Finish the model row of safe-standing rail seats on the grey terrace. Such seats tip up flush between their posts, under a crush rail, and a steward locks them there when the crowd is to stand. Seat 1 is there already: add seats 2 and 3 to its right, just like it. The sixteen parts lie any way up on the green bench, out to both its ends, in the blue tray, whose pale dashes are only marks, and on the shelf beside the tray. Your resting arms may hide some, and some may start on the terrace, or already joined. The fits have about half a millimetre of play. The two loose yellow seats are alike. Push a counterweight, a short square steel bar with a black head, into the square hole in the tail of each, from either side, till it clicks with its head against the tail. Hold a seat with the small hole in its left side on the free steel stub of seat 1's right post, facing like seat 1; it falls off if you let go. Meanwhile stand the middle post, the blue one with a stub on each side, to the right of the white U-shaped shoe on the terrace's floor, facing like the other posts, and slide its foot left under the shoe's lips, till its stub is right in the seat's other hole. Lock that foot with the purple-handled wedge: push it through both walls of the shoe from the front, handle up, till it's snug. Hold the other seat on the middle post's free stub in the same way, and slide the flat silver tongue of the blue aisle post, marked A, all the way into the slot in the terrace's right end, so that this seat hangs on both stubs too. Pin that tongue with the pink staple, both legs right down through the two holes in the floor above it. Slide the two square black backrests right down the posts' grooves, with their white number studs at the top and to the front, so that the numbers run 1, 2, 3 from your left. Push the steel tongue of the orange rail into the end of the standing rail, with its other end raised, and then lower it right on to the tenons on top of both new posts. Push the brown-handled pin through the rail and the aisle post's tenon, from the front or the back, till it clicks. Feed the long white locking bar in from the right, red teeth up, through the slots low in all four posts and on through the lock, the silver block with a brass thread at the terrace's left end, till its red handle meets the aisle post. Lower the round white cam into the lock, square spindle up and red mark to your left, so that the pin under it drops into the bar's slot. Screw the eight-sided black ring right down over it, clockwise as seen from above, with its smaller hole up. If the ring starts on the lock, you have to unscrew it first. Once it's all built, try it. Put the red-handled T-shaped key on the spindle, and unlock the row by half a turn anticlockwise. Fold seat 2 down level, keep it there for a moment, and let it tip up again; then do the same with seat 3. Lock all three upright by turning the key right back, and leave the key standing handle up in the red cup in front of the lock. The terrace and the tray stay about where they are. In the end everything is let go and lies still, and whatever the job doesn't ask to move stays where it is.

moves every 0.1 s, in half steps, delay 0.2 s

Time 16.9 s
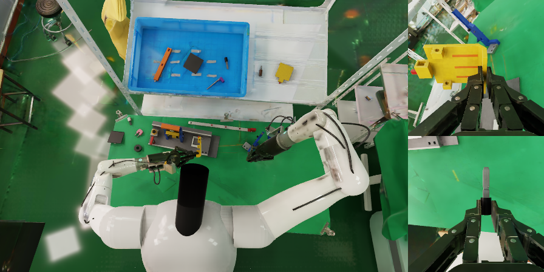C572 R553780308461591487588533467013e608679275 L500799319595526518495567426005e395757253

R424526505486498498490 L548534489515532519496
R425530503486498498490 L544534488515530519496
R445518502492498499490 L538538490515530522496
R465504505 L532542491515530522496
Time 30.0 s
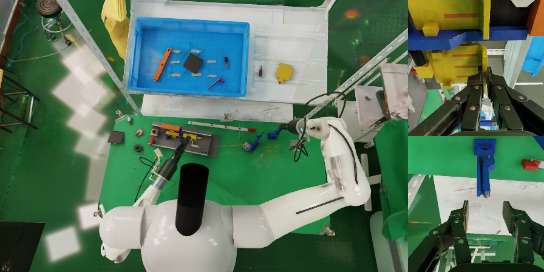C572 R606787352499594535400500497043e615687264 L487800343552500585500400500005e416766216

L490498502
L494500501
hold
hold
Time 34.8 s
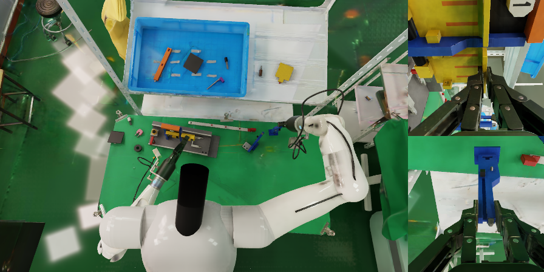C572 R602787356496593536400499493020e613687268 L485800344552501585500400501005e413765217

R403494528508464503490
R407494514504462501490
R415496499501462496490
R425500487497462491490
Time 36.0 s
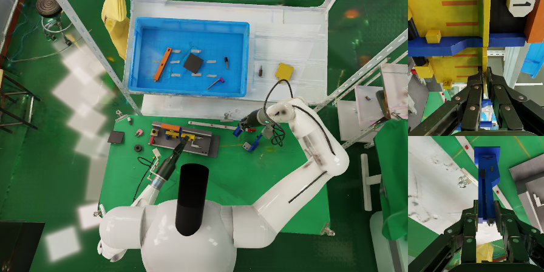C572 R549784355476594523438504422020e601685287 L485800344552501585500400501005e413765217

R394486454497462508490
R401494447495460505490
R405518457498462502490
R405536472500462500490
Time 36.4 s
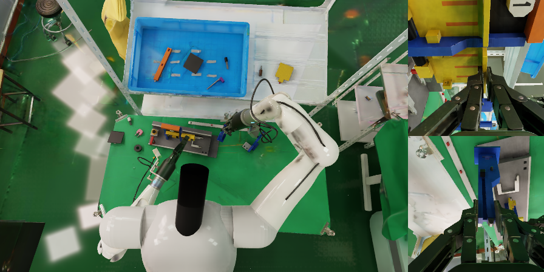C572 R527780346468594514461500408020e594684294 L485800344552501585500400501005e413765217

R435536488500478500490
R462528500
R479524505
R480522501
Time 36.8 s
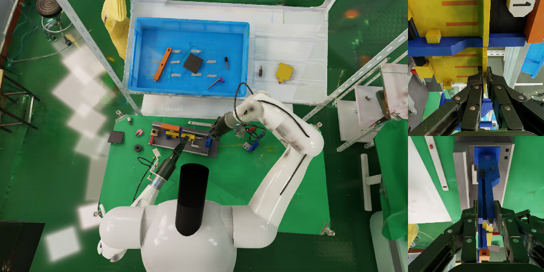C572 R511787342466594507480500402020e585687301 L485800344552501585500400501005e413765217

R486516502
R490512500
R496506501
hold
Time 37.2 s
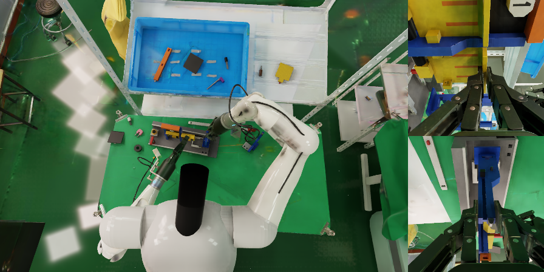C572 R508790343466594507480500402020e583689303 L485800344552501585500400501005e413765217

hold
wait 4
R500506498
R498512498
R498514500
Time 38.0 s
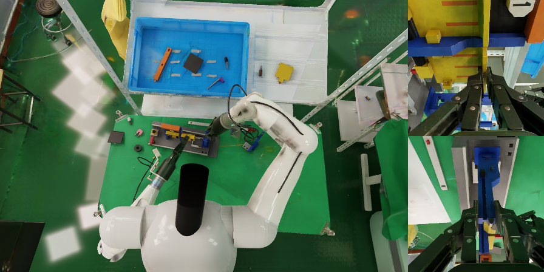C572 R508790343466594507480500402020e583689303 L485800344552501585500400501005e413765217

R498512500
R498512500
R498512500
R500506500
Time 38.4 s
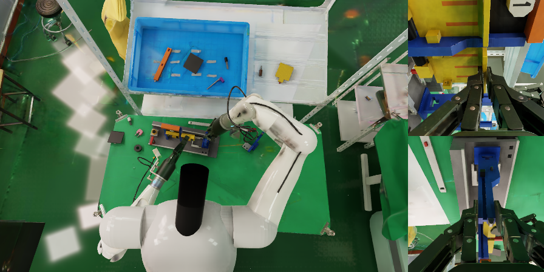C572 R508793342466594507480500402020e583691303 L485800344552501585500400501005e413765217

hold
hold
hold
R498500502
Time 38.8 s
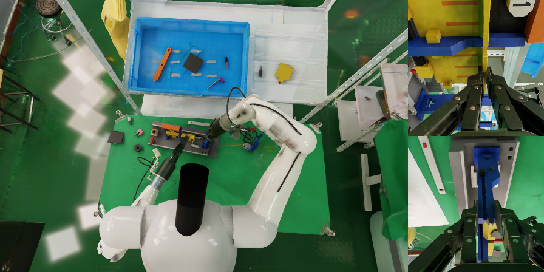C572 R508794342466594507480500402020e583692303 L485800344552501585500400501005e413765217

R495500503
R493500503
R491500503
R487500504
R485500504
R490500502
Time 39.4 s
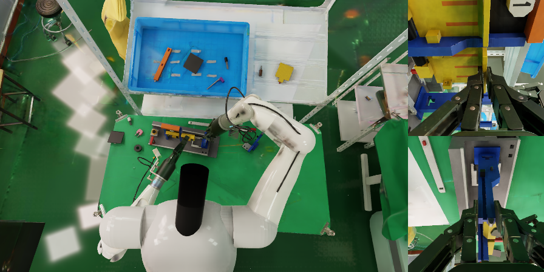C572 R506794343466594507480500402020e582692304 L485800344552501585500400501005e413765217

R490502502
R488502502
R492500501
R492500501
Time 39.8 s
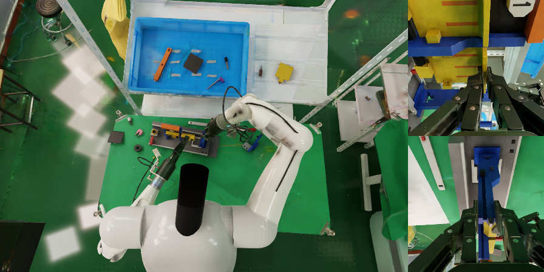C572 R504794343466594507480500402020e580692305 L485800344552501585500400501005e413765217

R488500502
R490500502
R490500502
R486500502
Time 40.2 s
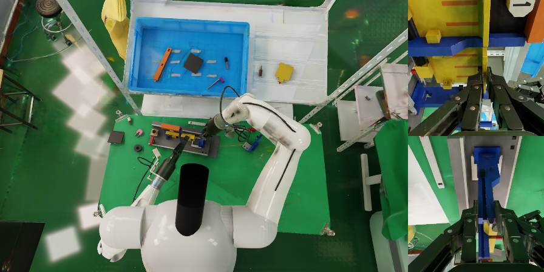C572 R502794344466594507480500402020e578692306 L485800344552501585500400501005e413765217

R484500502
R483500504
R483500504
R483500504
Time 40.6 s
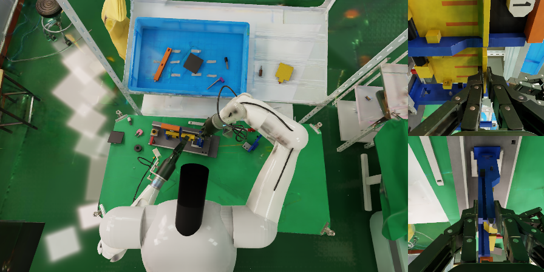C572 R499794344466594507480500402020e576692307 L485800344552501585500400501005e413765217

R485500504
R486500502
R490500502
R488500502
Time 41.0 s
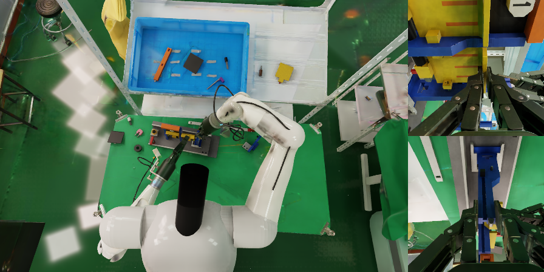C572 R497794345466594507480500402020e573692308 L485800344552501585500400501005e413765217

R488500502
R490500500
R494500501
hold
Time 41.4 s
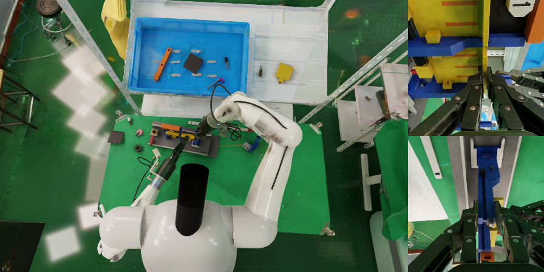C572 R495794345466594507480500402020e572691309 L485800344552500585500400501005e413765217

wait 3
R498500500500500498514 L500500500498500500514
R498500500500500498509 L500500500498500500509
R498500500500500500507 L500500500500500500506
L498504500
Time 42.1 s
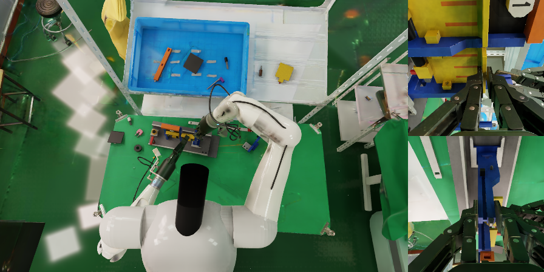C572 R494794345466594507480500402028e571691309 L485800344552500585500400501013e413765217

hold
hold
R494496501 L497500493
R488492502 L492500487
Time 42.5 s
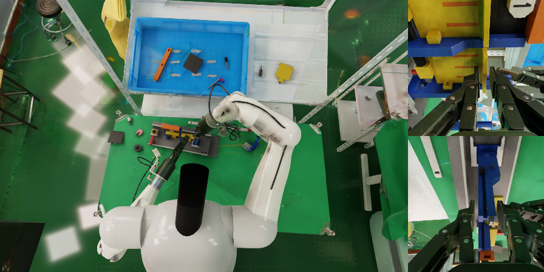C572 R494794345466594507480500402028e571691309 L484800344552501585500400501013e412765217

R477486505 L485502478
R475486504 L483500477
R475486502 L485500480
R488492500 L492500489
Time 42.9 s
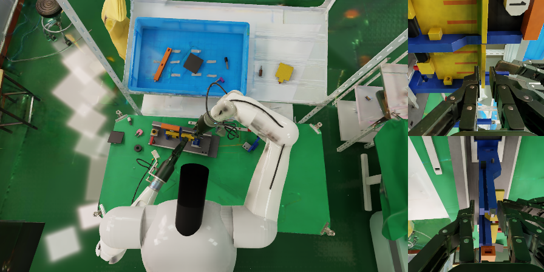C572 R491792346466594507480500402028e568690310 L483800340552501585500400501013e411764215

R488492500 L493500491
R488492502 L492500489
R484490502 L488502486
R486492502 L488502486
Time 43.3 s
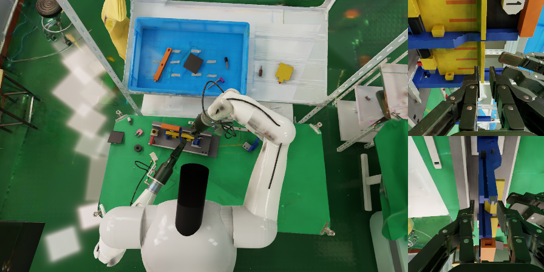C572 R488791347466594507480500402028e565689311 L481800338552500585500400501013e410763214

R486492502 L490502486
R488492500 L491502491
R494496499 L495502495e490496502
L496502499e489498504
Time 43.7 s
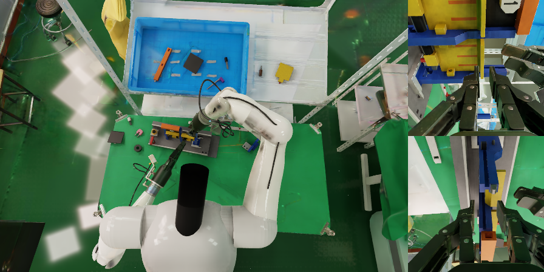C572 R486790347466594507480500402028e563688311 L480800335552501585500400501013e410762212

hold
hold
hold
hold
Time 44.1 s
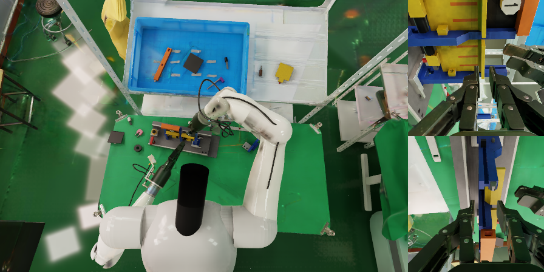C572 R486789347466594507480500402028e563688311 L479800335552501585500400501013e408762213

R503478521500500500507
R508456542500500500507
R514448541491530505505
R519454523480560509500
R525452522478568511500
R526448528480568511500
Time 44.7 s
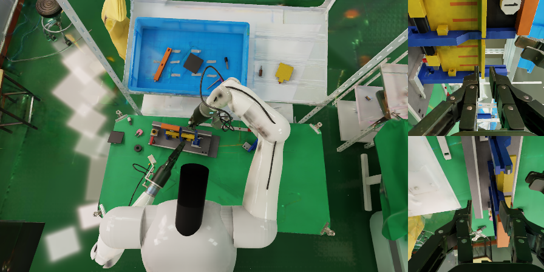C572 R488782353465594507465494406035e561684311 L479800335552501585500400501013e408762213

R528446527478570511500
R529448523478568513500
R528450516478568513500
R530454515476568513500
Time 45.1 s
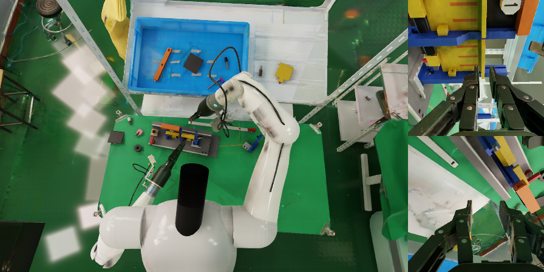C572 R493771358462592511425476439035e566679309 L479800335552501585500400501013e408762213

R528458512474566512500
R529464510472568512500
R527466510474566514500
R528468514474566514500
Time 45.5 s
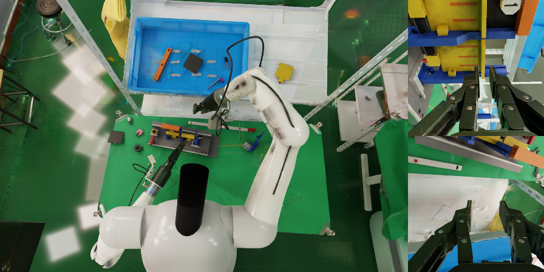C572 R498762361460591513409461489035e570674306 L479800335552501585500400501013e408762213

R529470521474566514500
R527470524476566515500
R530472531478568515500
R529470537480566515500
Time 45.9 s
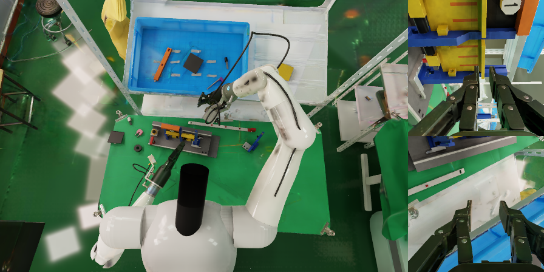C572 R504755365457589516425455548035e573670303 L479800335552501585500400501013e408762213

R532470545481566517500
R535472550481566517500
R544474555483566518500
R544474557485564518500
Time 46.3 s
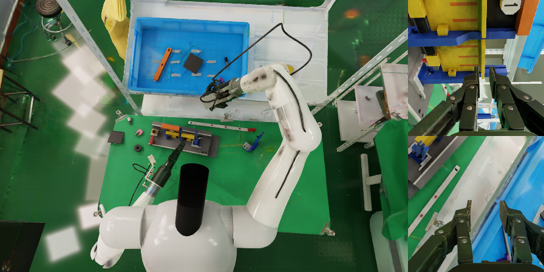C572 R510749373456587524464458584035e576667301 L479800335552501585500400501013e408762213

R552478560487564520500
R558482561487564520500
R565488562487566518500
R566492560489564519500
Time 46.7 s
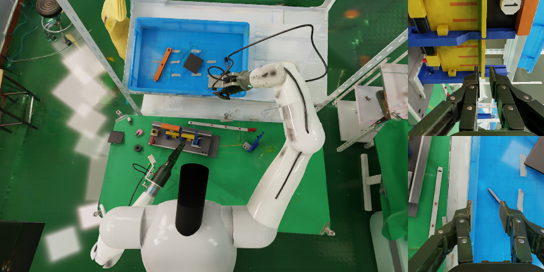C572 R521745385458584535514467594035e577666300 L479800335552501585500400501013e408762213

R567506555487564518500
R566518548485566518500
R526530530485554518500
R488536514483544518500
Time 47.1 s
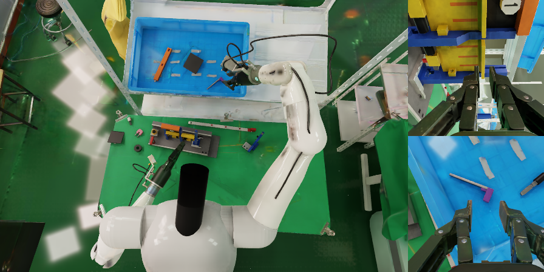C572 R534745397466582545561483577035e578666300 L479800335552501585500400501013e408762213

R479530505486530512500
R483520506493518507500
R495512503497508504500
R500508500
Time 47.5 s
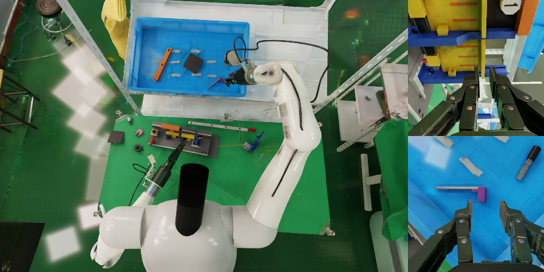C572 R531750399469583546578495562035e575667301 L479800335552501585500400501013e408762213

hold
hold
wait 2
R497518504504500503488
R493536507507498505488
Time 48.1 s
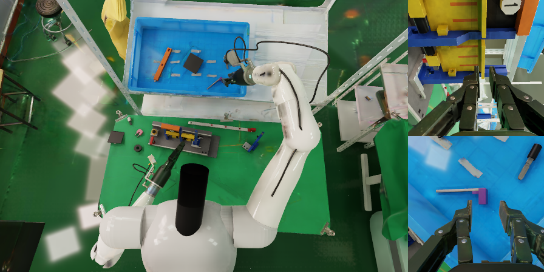C572 R531751399469583546580497560035e576668301 L479800335552501585500400501013e408762213

R499528504504498503492
R501522506
R495522509502500502500
R493528505
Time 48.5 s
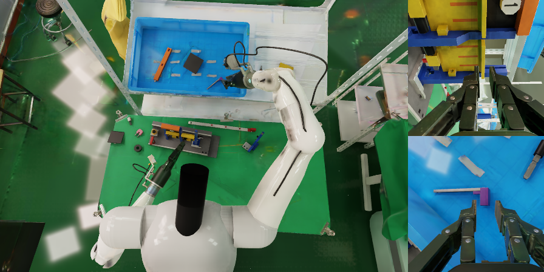C572 R530756400467581548579497561024e580671300 L479800335552501585500400501013e408762213

R499516504
R499510506
R499512506
R497514506
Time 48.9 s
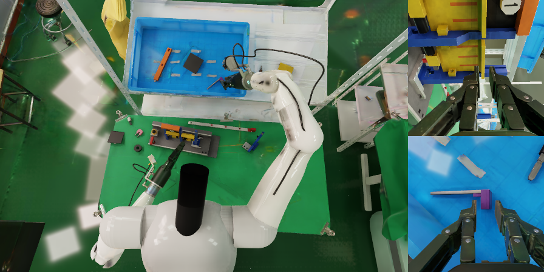C572 R529760401466581548579497561024e580673301 L479800335552501585500400501013e408762213

R497514504
R497514504
R497514504
R498508502
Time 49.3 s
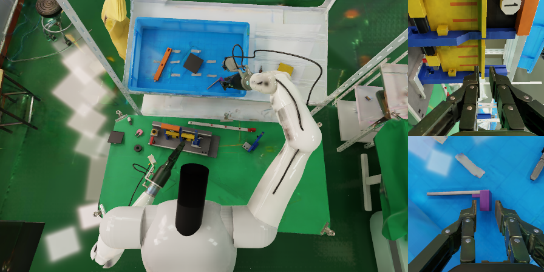C572 R529763402466581548579497561024e579675302 L479800335552501585500400501013e408762213

R500506500
R500506498
R500506498
R500506498
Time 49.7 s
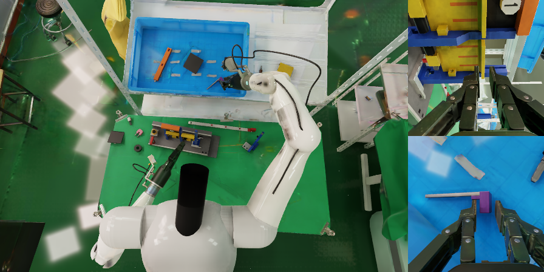C572 R528763403466580549579497561024e579675302 L479800335552501585500400501013e408762213

R500506498
R500506498
R500506498
R501506496500500500476
R503506496500500500476
R503506496500500500486
R505506497498500498489
R505506497498500498489
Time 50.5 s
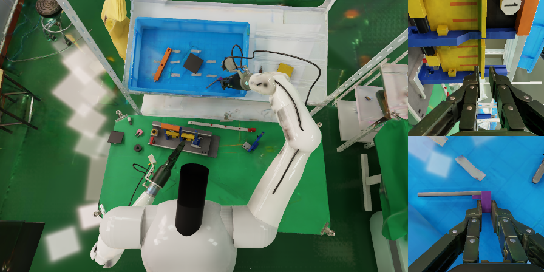C572 R528763403465580549579497561012e580675302 L479800335552501585500400501013e408762213

R505506497500500498489
R505504497
R505504497
R503500496
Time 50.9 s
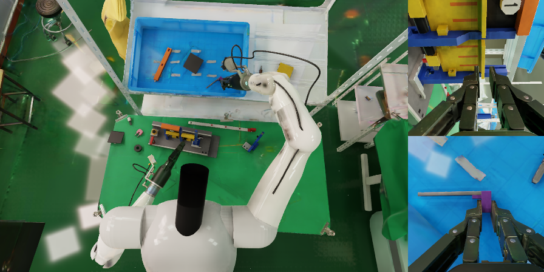C572 R528763403466580549579496561012e580675302 L479800335552501585500400501013e408762213

R503494494
R501470490
R500446490
R495430493
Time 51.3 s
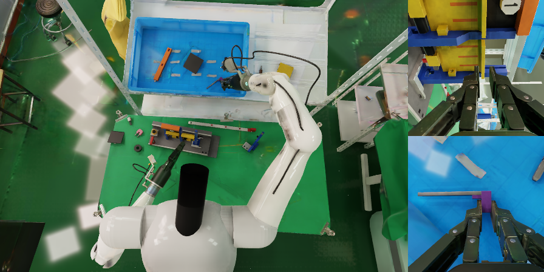C572 R528763402466581548579496561012e580674301 L479800335552501585500400501013e408762213

R495432493
R494458497
R496482501
R496496501
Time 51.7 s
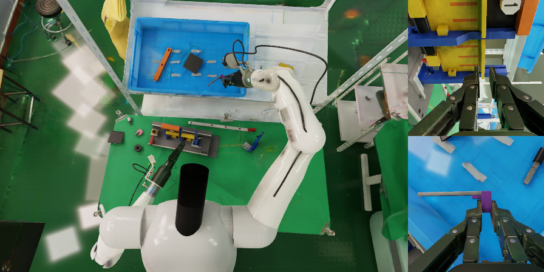C572 R528751400466581549579496561012e579668300 L479800335552501585500400501013e408762213

R496494501
R498494502
R498494502
R498496502
R498496502
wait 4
R488492486495510521490
R474484472490518541490
R472474443483520546490
